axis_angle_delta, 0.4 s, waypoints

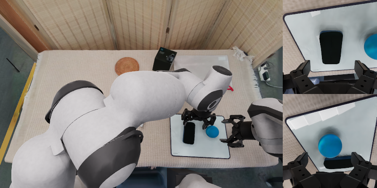R 269 -382 93, 10 45 -89, -97 24 1, 82. L 289 -248 92, -42 7 -91, -14 -99 -1, 83. Camera 134 -11 867, 37 3 -93, 4 -100 -2

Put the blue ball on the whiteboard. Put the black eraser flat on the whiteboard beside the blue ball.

right position: -0.8 -1.5 4.9; rotation: 0.19 -0.45 -0.87 1.9; gripper: 8.5
left position: 1.3 0.1 4.6; rotation: -0.62 0.68 0.39 0.4; gripper: 8.5
